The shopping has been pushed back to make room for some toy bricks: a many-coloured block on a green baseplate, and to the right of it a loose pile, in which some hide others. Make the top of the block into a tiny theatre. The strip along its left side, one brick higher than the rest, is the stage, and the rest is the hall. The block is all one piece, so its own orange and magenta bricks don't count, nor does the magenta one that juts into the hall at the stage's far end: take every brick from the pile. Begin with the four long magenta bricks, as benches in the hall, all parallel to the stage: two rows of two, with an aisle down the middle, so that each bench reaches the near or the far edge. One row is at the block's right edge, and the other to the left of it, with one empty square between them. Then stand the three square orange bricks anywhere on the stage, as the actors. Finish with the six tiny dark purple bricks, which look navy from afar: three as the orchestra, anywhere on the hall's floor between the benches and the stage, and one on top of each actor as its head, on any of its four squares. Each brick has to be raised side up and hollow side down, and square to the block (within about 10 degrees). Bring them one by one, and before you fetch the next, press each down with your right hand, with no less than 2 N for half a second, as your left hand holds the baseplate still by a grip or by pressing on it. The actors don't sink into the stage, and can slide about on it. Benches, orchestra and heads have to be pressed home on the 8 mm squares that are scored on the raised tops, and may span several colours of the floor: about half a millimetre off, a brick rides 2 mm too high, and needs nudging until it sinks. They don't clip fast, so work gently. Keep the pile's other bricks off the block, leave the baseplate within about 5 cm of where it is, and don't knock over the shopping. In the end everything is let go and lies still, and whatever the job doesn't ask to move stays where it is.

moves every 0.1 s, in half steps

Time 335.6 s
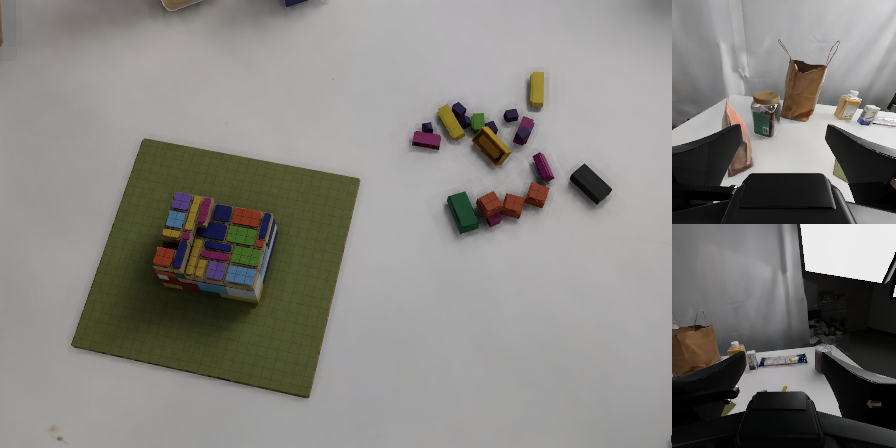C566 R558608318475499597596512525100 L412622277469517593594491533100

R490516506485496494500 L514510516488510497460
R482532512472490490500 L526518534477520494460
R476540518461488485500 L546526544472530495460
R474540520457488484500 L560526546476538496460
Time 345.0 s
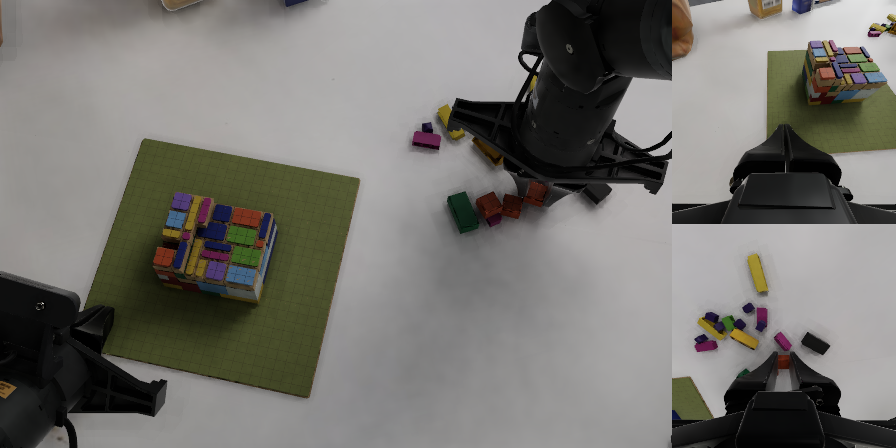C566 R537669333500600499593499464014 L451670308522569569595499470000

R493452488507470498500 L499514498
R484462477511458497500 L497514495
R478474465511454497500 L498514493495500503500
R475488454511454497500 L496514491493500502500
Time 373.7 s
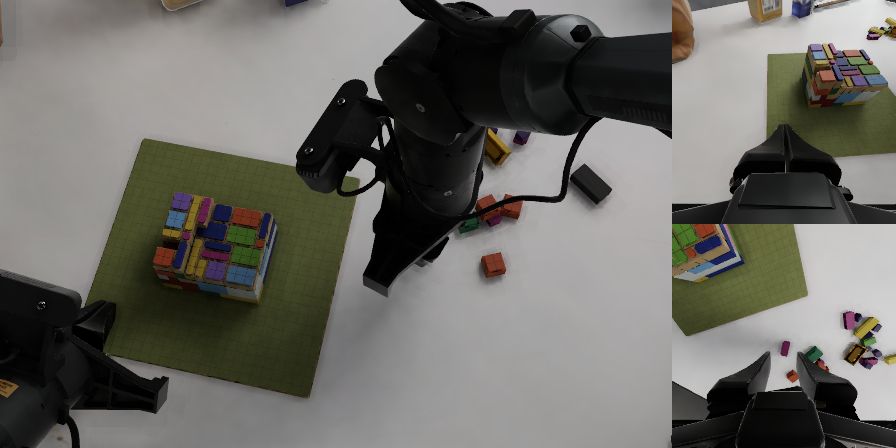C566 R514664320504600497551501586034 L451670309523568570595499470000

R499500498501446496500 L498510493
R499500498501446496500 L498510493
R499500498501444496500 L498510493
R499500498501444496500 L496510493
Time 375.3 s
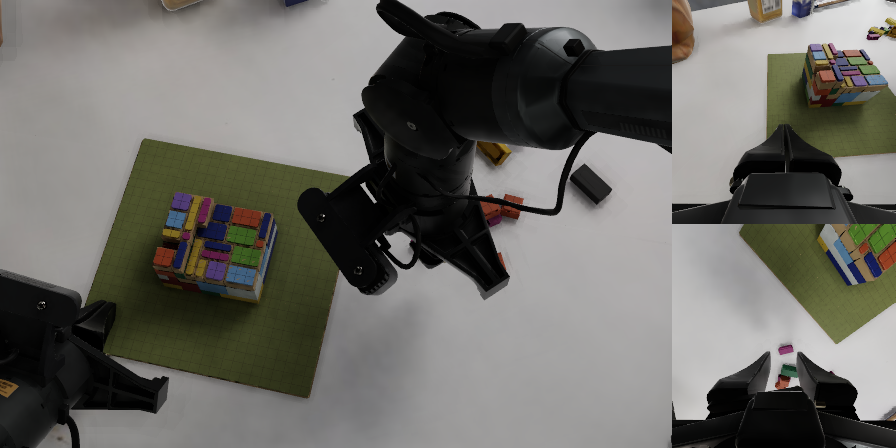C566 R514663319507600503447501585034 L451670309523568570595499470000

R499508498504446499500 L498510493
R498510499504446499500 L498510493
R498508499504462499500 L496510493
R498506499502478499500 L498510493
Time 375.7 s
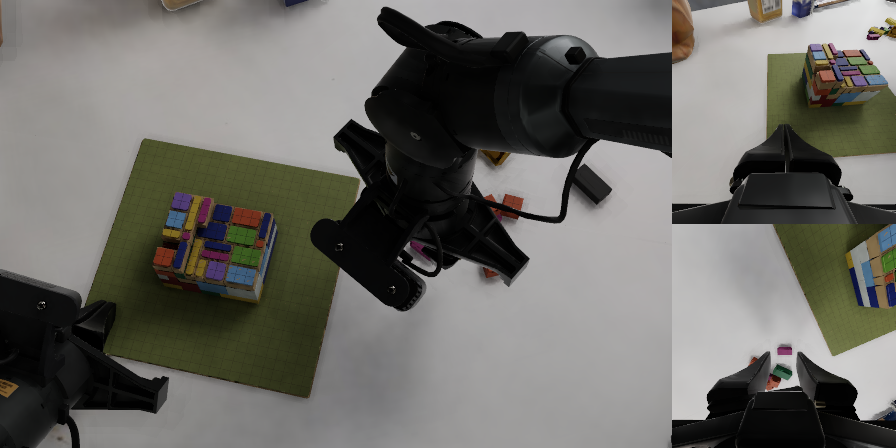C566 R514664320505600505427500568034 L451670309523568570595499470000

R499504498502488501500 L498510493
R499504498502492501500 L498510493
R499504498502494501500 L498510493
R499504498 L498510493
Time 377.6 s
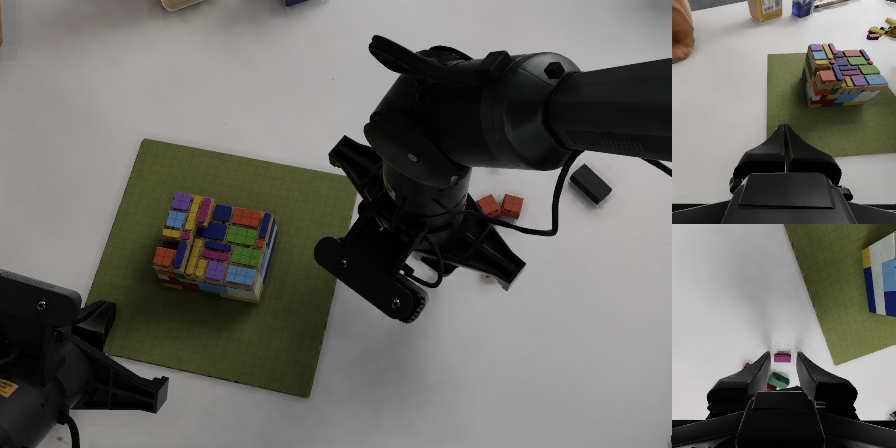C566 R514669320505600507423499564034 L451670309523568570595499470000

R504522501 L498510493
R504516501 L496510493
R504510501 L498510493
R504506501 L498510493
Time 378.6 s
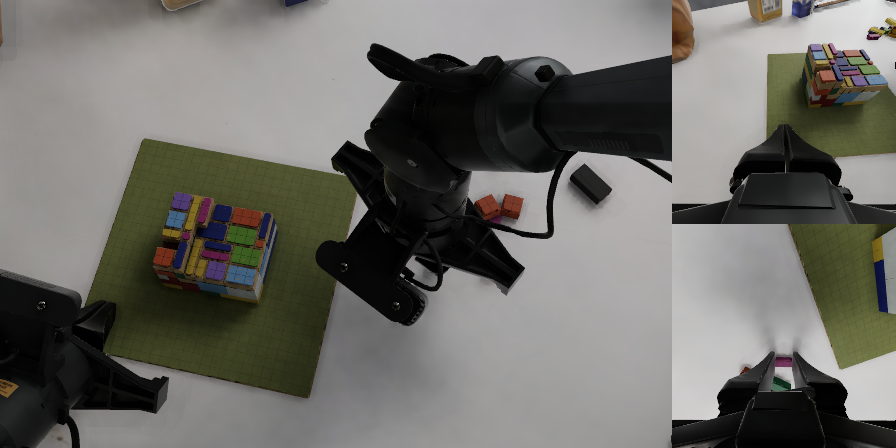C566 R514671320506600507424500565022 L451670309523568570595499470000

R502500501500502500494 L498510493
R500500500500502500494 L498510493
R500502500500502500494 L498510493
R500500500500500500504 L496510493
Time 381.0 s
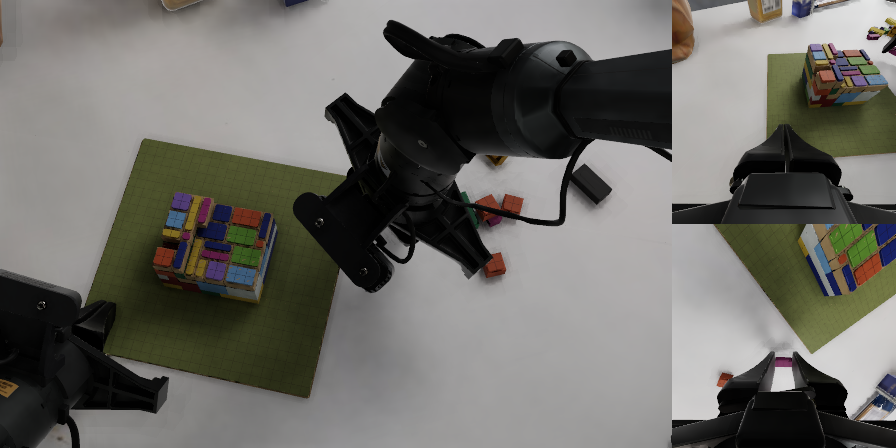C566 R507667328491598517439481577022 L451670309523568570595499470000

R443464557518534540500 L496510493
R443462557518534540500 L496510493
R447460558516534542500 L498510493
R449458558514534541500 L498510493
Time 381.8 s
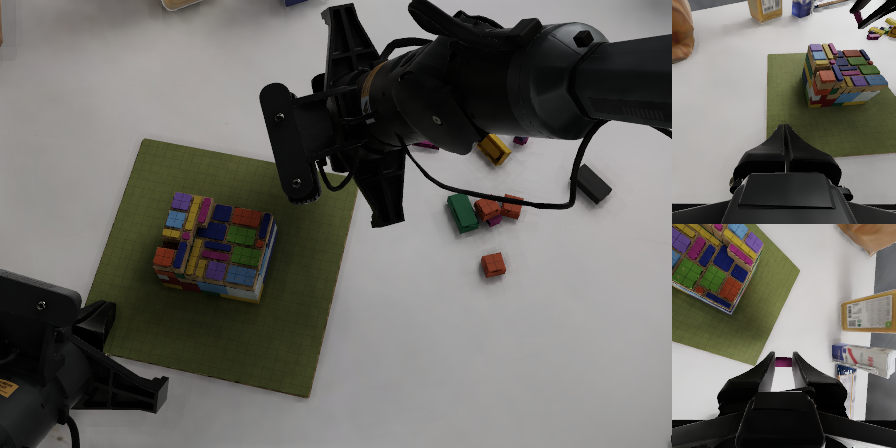C566 R494660343465586537478454586022 L451670309523568570595499470000

R461462558509532544500 L498510493
R464462556507532543500 L498510493
R468462556507530543500 L498510493
R468464556506532545500 L498510493
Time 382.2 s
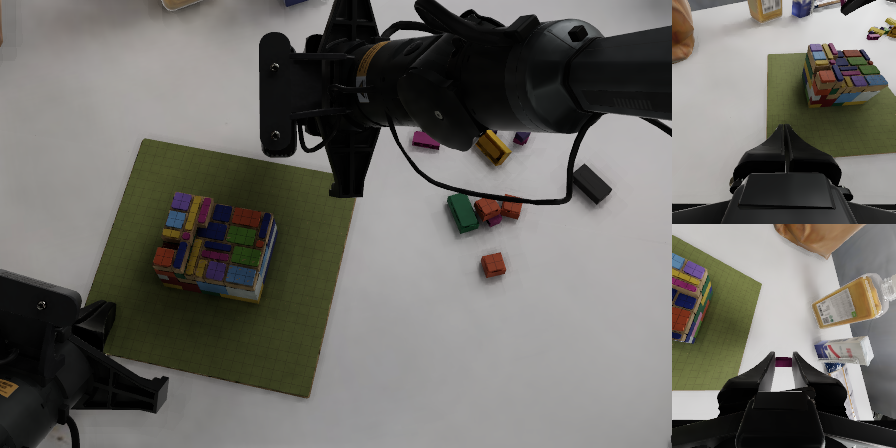C566 R489657352455575548507449586022 L451670309523568570595499470000

R470466556504530547500 L498510493
R473468555504528545500 L498510493
R475472553502528546500 L498510493
R476472551504526547500 L498510493
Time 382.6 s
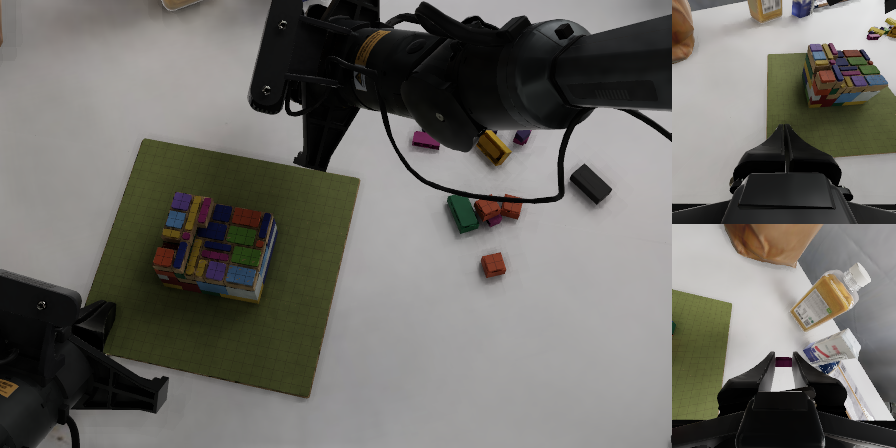C566 R486656358449566555528452583022 L451670309523568570595499470000

R478476550501526548500 L498510493
R480480549501526548500 L498510493
R484486543499526548500 L498510493
R486492542499524549500 L498510493
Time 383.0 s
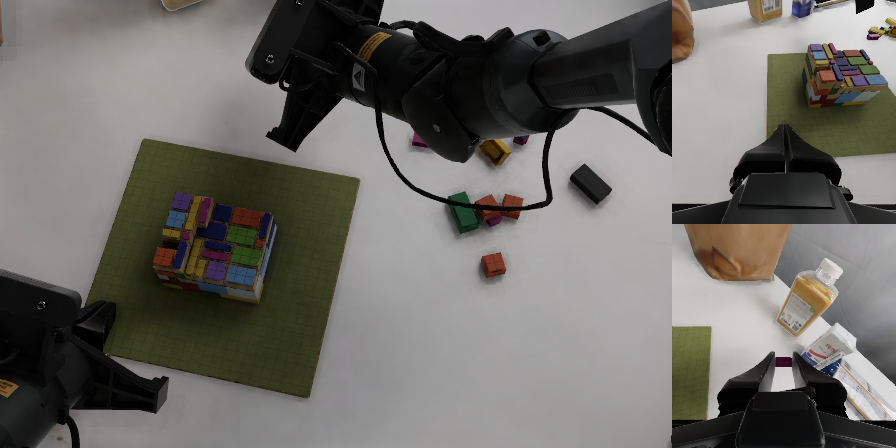C566 R483656365443553563552464577022 L451670309523568570595499470000

R489498539497524549500 L496510493
R492506535494524550500 L496510493
R496516530493522550500 L498510493
R497524526493522550500 L498510493
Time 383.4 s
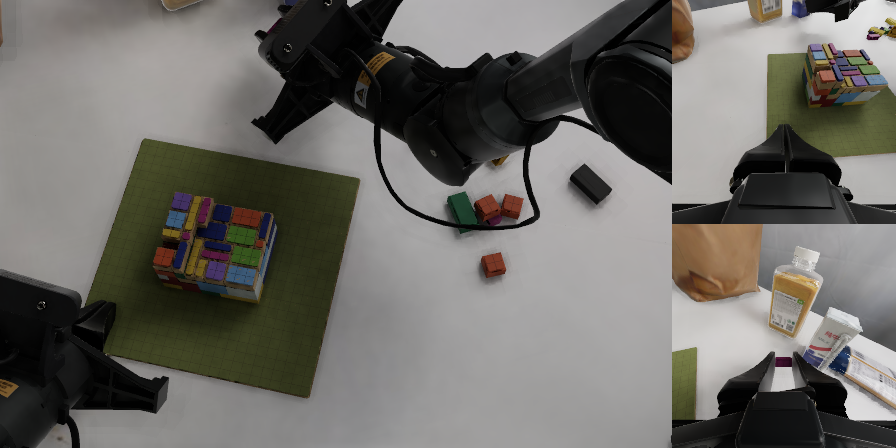C566 R482662369440542568568482571022 L451670309523568570595499470000

R501526519493518540500 L498510493
R503522513494514529500 L498510493
R501516511496510522500 L498510493
R502510509497508518500 L498510493
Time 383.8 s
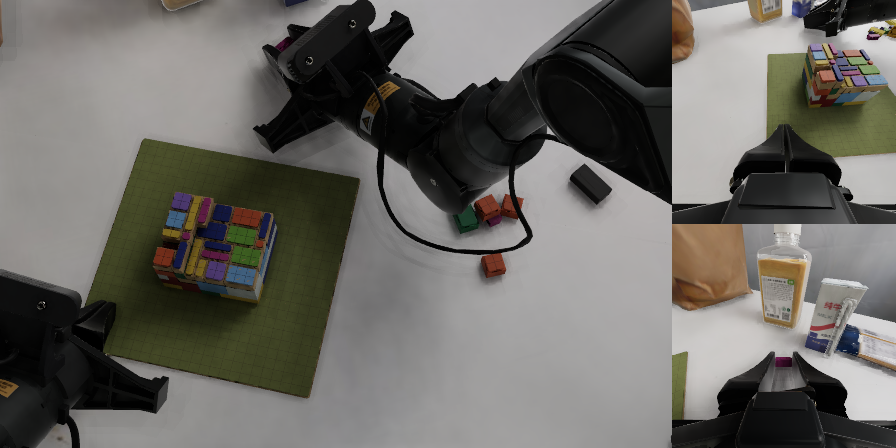C566 R483669369439538570574496567022 L451670309523568570595499470000

R499502510500506515500 L498510493
R500496508502504509500 L498510493
R503500505 L498510493
R505504504499502502500 L498510493
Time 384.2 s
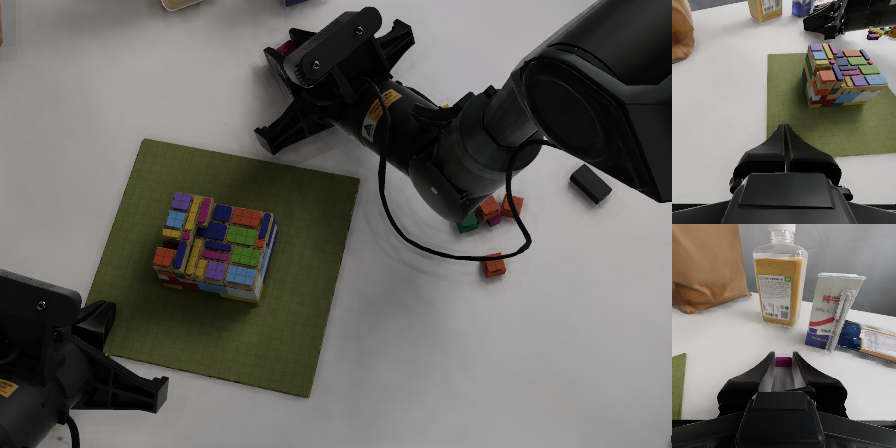C566 R483669369438535571575499566022 L451670309523568570595499470000

R506510502498502499500 L498510493
R509514498 L496510493
R509514498 L498510493
R508514500 L498510493
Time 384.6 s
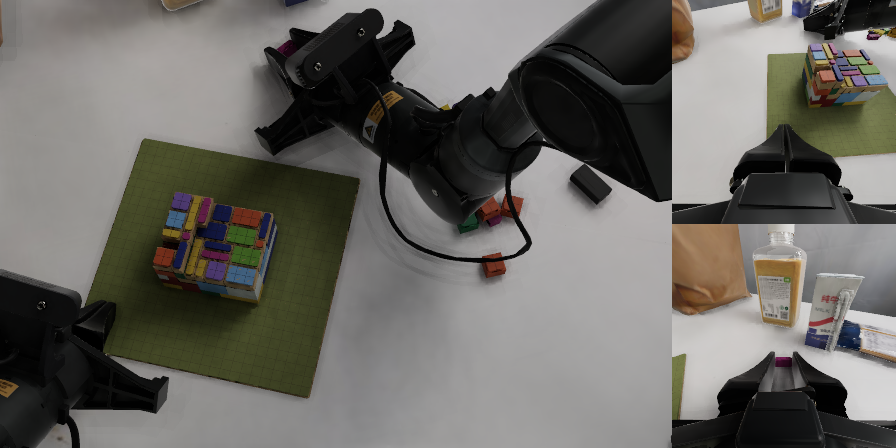C566 R483669370438534571575500566022 L451670309523568570595499470000

R508512500495502496500 L498510493
R508512500495502496500 L498510493
R508514500495502496500 L498510493
R508514500495502496500 L498510493
R508512500495502496500 L498510493
R506512500495502496500 L498510493
R506512500 L498510493
R504510499 L498510493
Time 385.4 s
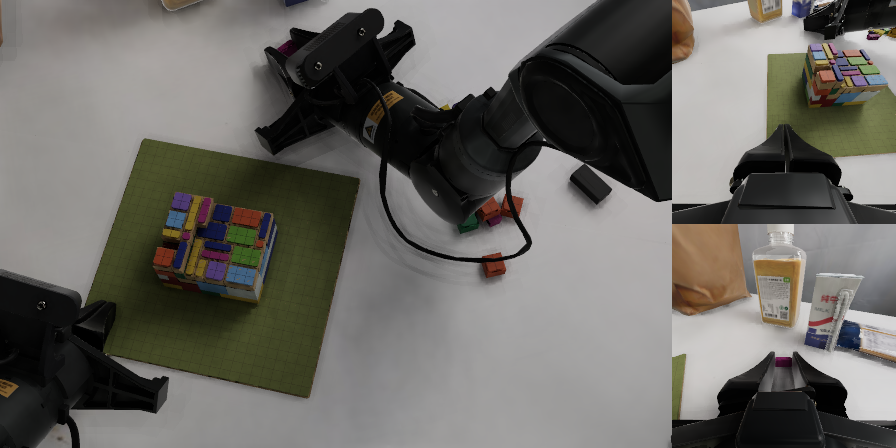C566 R483669370438534571575500566022 L451670309523568570595499470000

R504508499 L498510493
R504508499 L496510493
R504506499 L496510493
R504506499 L498510493
R504506499 L498510493
R502506499 L498510493
R502506499 L498510493
R502506499 L498510493
R502504499 L498510493
R502504499 L498510493
R502504499 L498510493
R502504499 L498510493
L496510493
R508500492 L498510493
R515496483499500498500 L498510493
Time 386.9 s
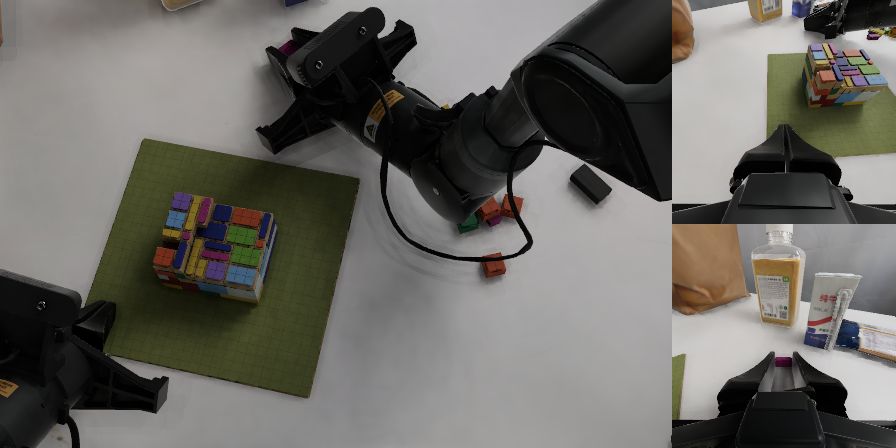C566 R484669369439535571576500565022 L451670309523568570595499470000

R521494477497500497500 L498510493
R521492470497500497500 L498510493
R517490469497498497500 L498510493
R515488469497498497500 L496510493
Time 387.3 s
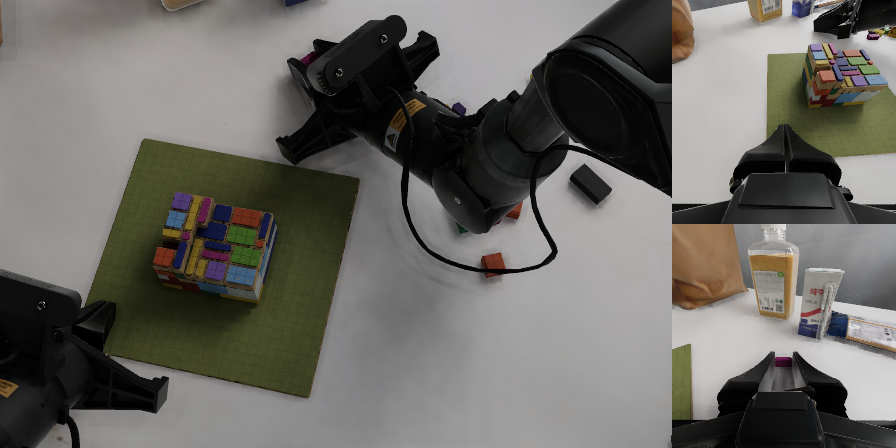C566 R489669366441539571577500564022 L451670309523568570595499470000

R513486468 L498510493
R511482468499496498500 L498510493
R511482468 L498510493
R509480467501496498500 L496510493
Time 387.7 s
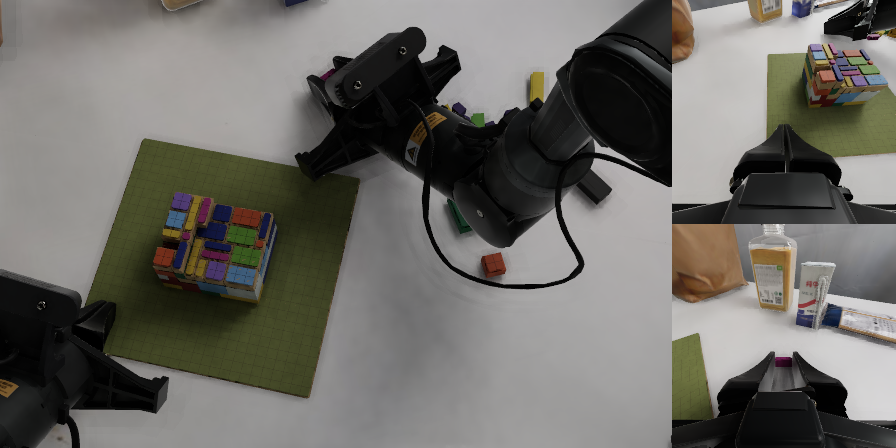C566 R493669362443543569577500564022 L451670309523568570595499470000

R508478469501496498500 L498510493
R508478469 L498510493
R506476471502496501500 L498510493
R505474472502494501500 L498510493
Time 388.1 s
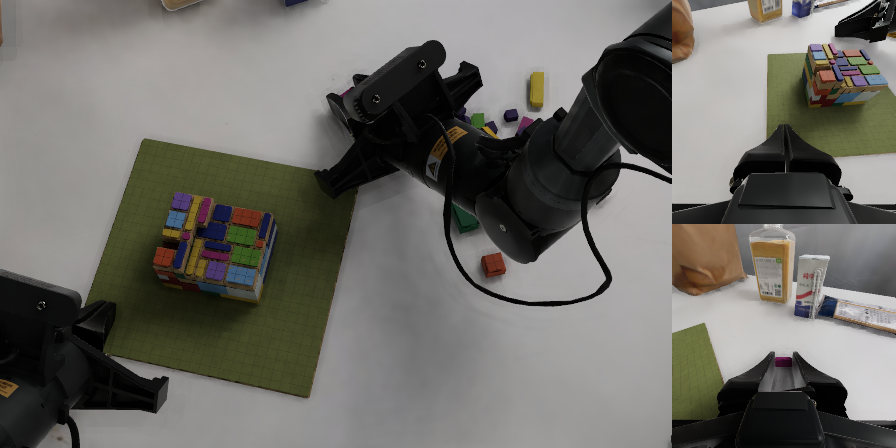C566 R498669356445548568577500563022 L451670309523568570595499470000

R497480481503494503500 L498510493
R488486491507494504500 L496510493
R482486497509494507514 L498510493
R480484499509494507508 L498510493
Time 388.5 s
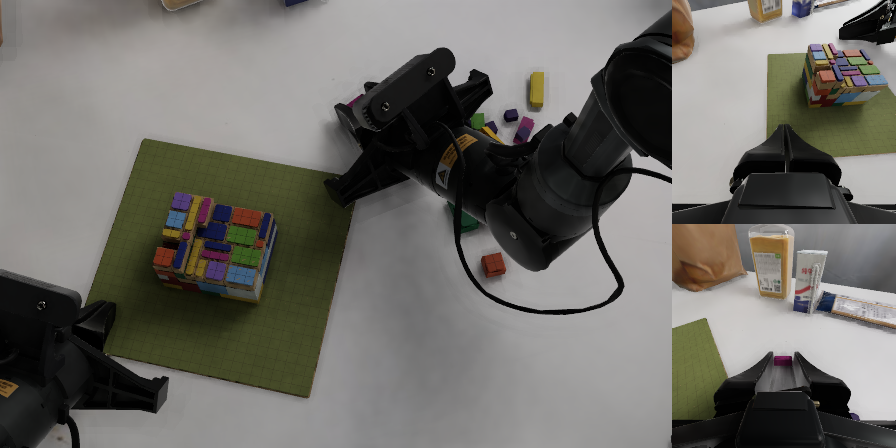C566 R500670355445550567578500563029 L451670309523568570595499470000

R480482499507494506500 L498510493
R479478500509496507500 L496510493
R479478500509494507500 L498510493
R478478498509494507500 L498510493
R480480499509494507500 L498510493
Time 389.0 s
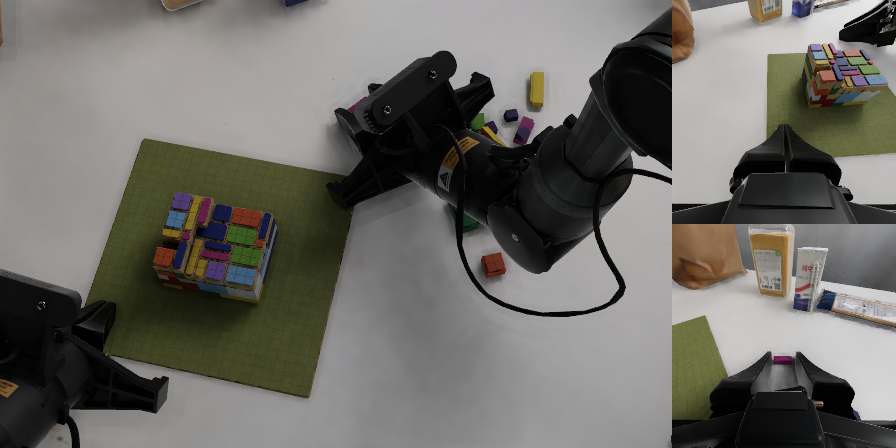C566 R500670355445550567578500563030 L451670309523568570595499470000

R483480502507496506500 L496510493
R485482502507496506500 L498510493
R487472501505498504500 L498510493
R491462502 L498510493
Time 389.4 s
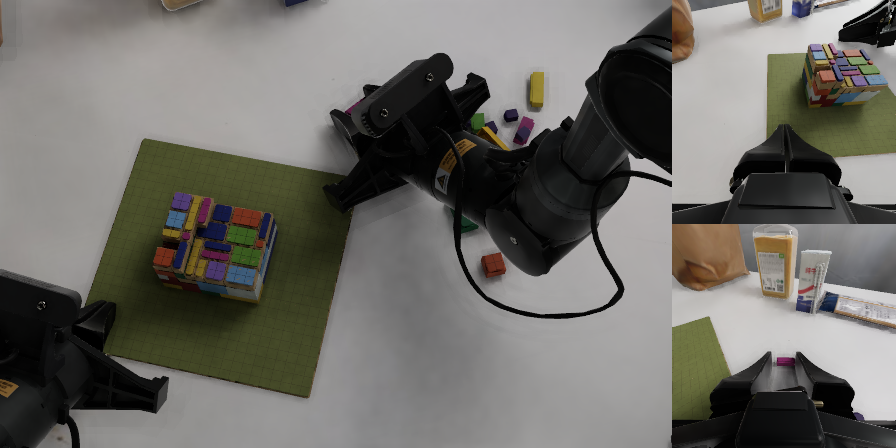C566 R499670354444549567577500564030 L451670309523568570595499470000

R495464503491498493500 L498510493
R498470506480500484500 L498510493
R499480504471500476504 L496510493
R498480506468500473500 L498510493
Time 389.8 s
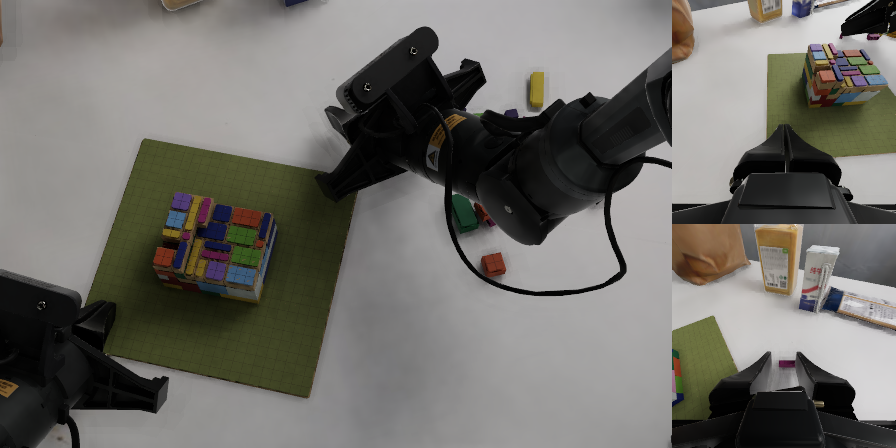C566 R498667353447559561576500565031 L451670309523568570595499470000

R500480506468500473500 L498510493
R500480506468500473500 L498510493
R503480505469502471500 L498510493
R505478505469502471500 L498510493
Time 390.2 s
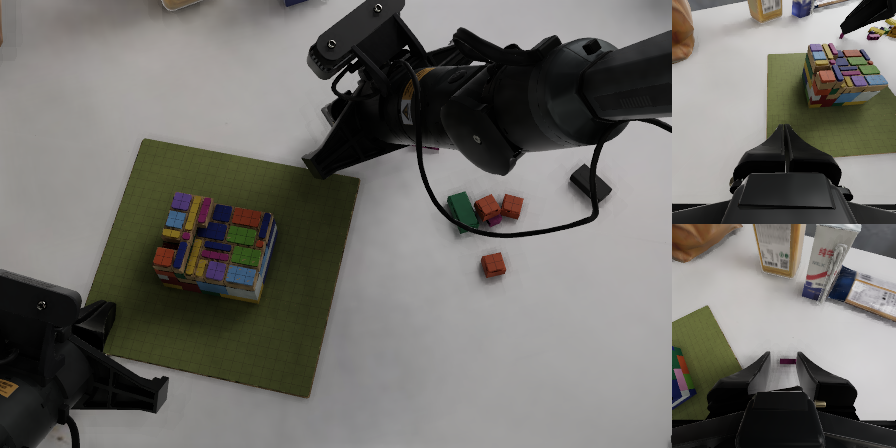C566 R498666353460580546576500565033 L451670309523568570595499470000

R503478505469502471500 L496510493
R503480503468502473500 L496510493
R503482503466502472500 L498510493
R504488499464500472500 L498510493
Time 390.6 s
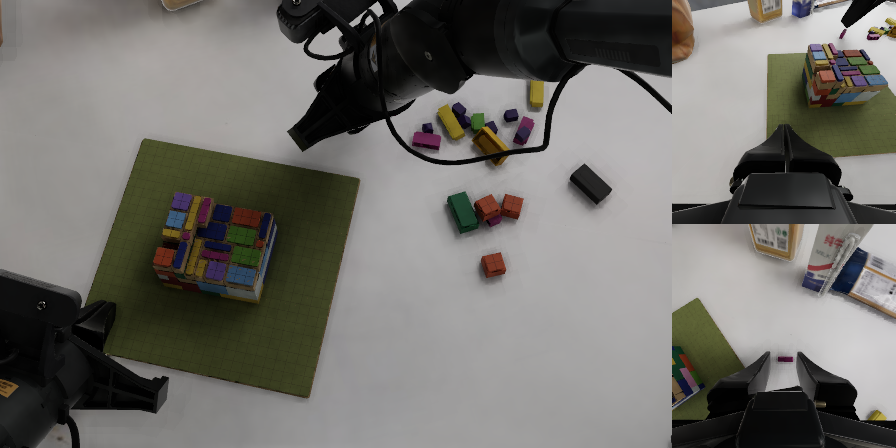C566 R498664353473590533576499565033 L451670309523568570595499470000

R503490497464500472500 L498510493
R502490494464500472500 L498510493
R502492494466500472500 L498510493
R504494495466500472500 L498510493
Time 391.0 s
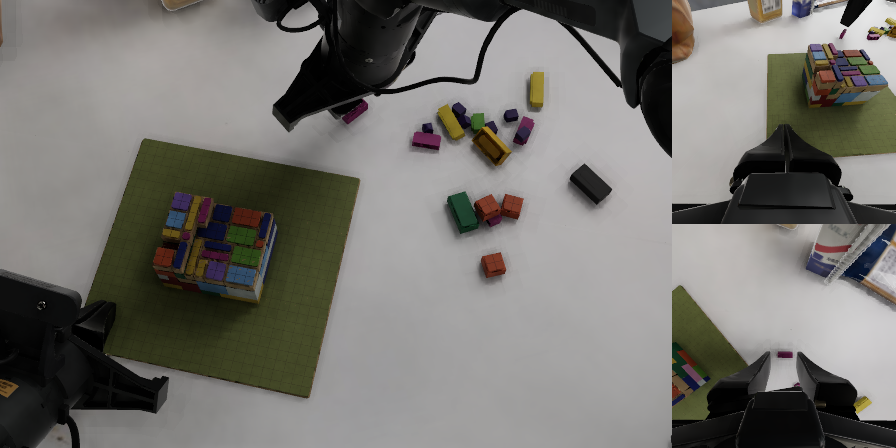C566 R499665353491599512576499565033 L451670309523568570595499470000

R504492495476500481500 L498510493
R503490497486502490500 L498510493
R501488498 L498510493
R498488501 L498510493
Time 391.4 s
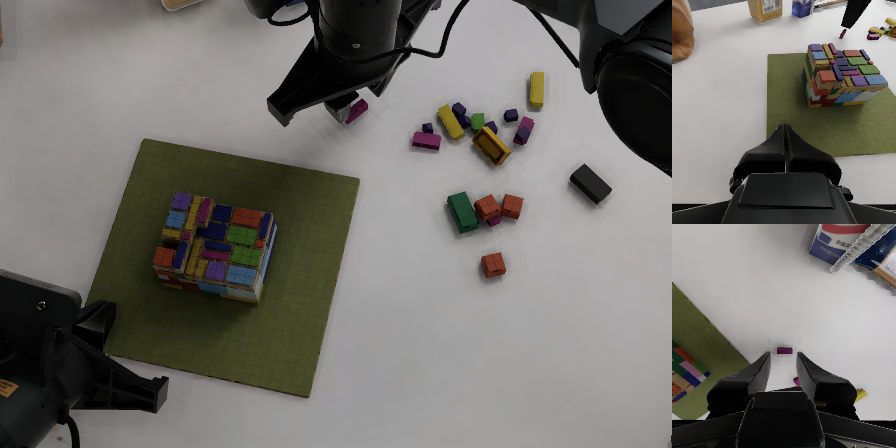C566 R500665353498600504576498565033 L451670309523568570595499470000

R496488501 L498510493
R495488503 L498510493
R497488503 L498510493
R498492501 L498510493
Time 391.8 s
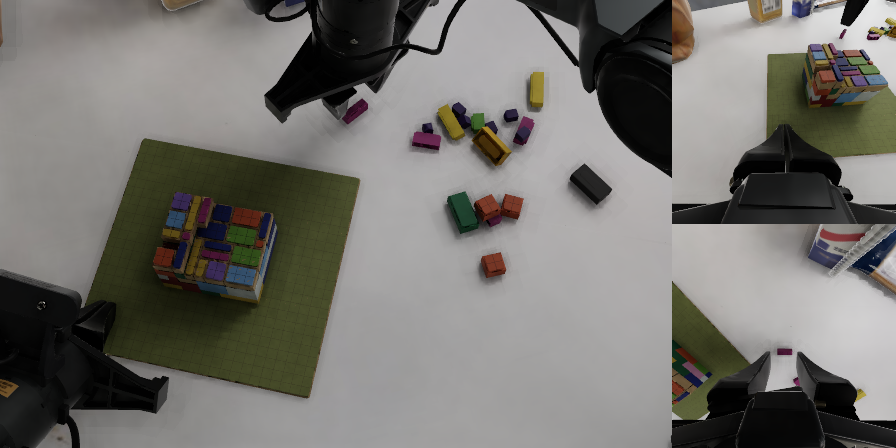C566 R499664353498600505576498565034 L451670309523568570595499470000

R498494499 L496510493
R500496500 L496510493
R500496500 L498510493
R500496500 L498510493
L498510493
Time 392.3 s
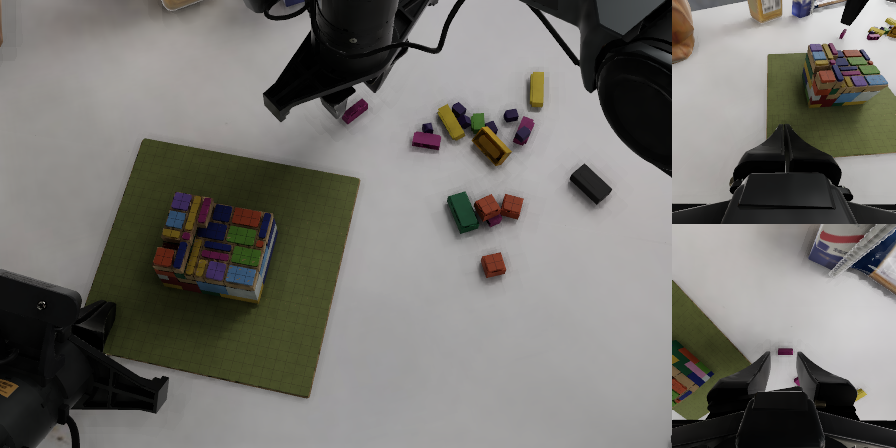C566 R499664353498600505576499565034 L451670309523568570595499470000

L498510493
L498510493
L498510493
L498510493
R501512502 L498510493
R503520505 L498510493
R505526505502500501500 L498510493
R505528504 L496510493
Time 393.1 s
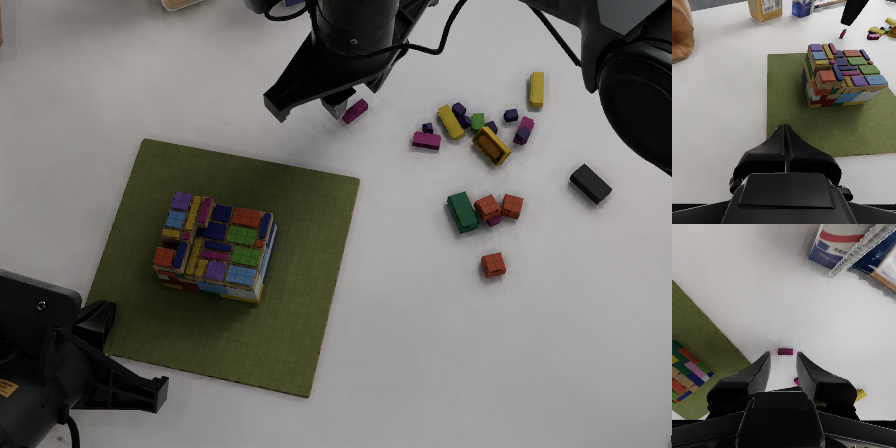C566 R499665353497600505576499565034 L451670309523568570595499470000

R505530505 L496510493
R505530505 L498510493
R505530505 L498510493
R505532505 L498510493
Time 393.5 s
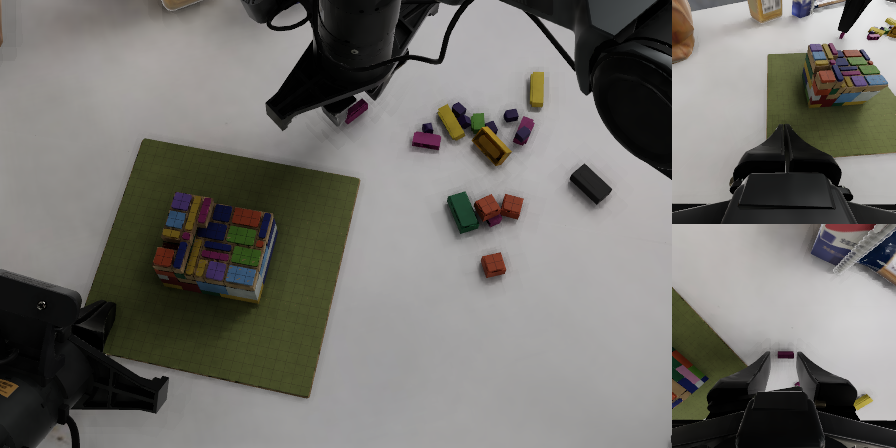C566 R499667353497600505576499565034 L451670309523568570595499470000

R505528505 L498510493
R505522504 L498510493
R505516504 L498510493
R505512505 L498510493
